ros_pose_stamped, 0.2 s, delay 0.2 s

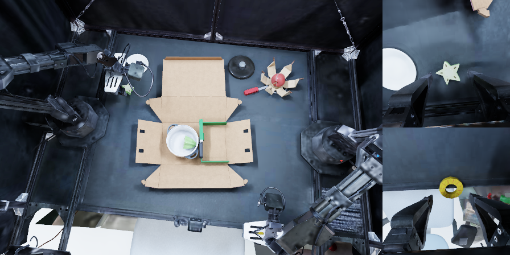R -312 -210 49, 2 -1 -100, -1 -100 1, 61. L 152 313 51, 1 -20 -98, -100 7 -2, 63. Camera -243 30 897, 29 2 -96, 10 -99 1
right_pose: {position: {x: -0.3123, y: -0.2104, z: 0.0486}, orientation: {x: 1.000, y: -0.007, z: 0.008, w: 0.003}}
right_gripper: {position: 0.0614}
left_pose: {position: {x: 0.1521, y: 0.3132, z: 0.0514}, orientation: {x: 0.679, y: -0.728, z: 0.076, w: 0.063}}
left_gripper: {position: 0.0630}

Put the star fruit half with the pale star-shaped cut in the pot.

right_pose: {position: {x: -0.3140, y: -0.2157, z: 0.0290}, orientation: {x: 1.000, y: -0.008, z: 0.014, w: 0.009}}
right_gripper: {position: 0.0621}
left_pose: {position: {x: 0.1468, y: 0.3192, z: 0.0253}, orientation: {x: 0.681, y: -0.726, z: 0.069, w: 0.066}}
left_gripper: {position: 0.0644}
